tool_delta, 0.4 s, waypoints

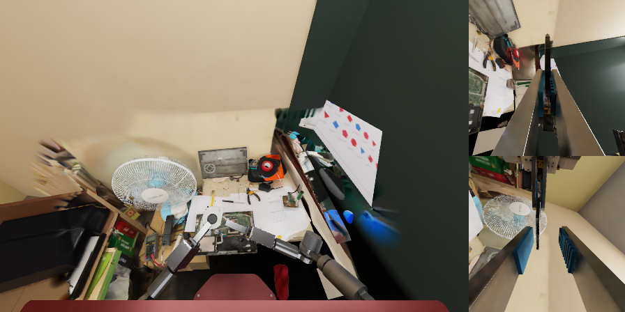R -22 630 260, -93 -14 34, 1 -94 -33, 33. L -108 645 256, 63 -20 75, -1 -97 -25, 5. Base. Camera 906, 0 70 71, 100 0 0

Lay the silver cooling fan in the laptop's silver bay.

R516508480499500500501 L527424491546511468495 B500500500
